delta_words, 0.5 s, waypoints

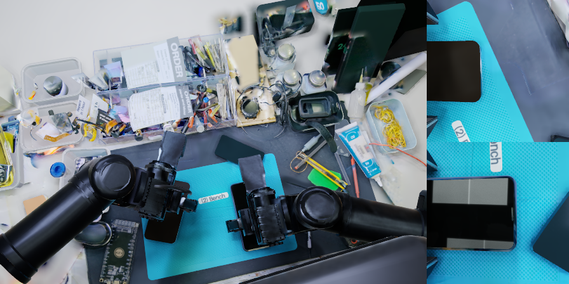R 97 886 48, 0 100 -1, 98 0 19, 94. L -105 867 95, 0 100 0, 97 0 -24, 98. Camera 890, 0 96 27, 100 0 0

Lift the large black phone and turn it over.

R right 2 up 43 away 5 ccw 3 tipleft 13 open 1 L right 1 down 18 near 2 tipaway 0 close 44
